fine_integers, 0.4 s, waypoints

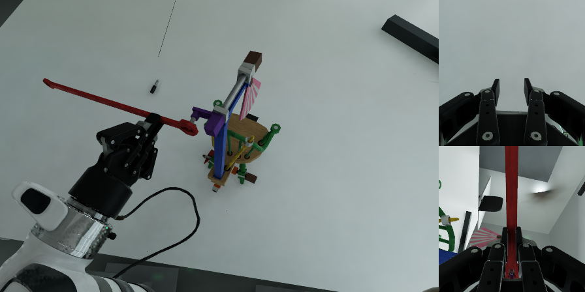R 343 146 408, 95 -32 0, 7 20 98, 11. L 409 630 310, 0 0 -100, 5 -100 0, 39. Camera 140 8 756, 45 5 -89, 14 -99 1
34277,14603,40785,12138,10889,7986,1143,40927,63002,31007,-31397,-864,53,3863

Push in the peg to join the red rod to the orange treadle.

34745,14488,40789,12105,10870,8012,10,40941,62983,31003,-31405,-857,52,3842
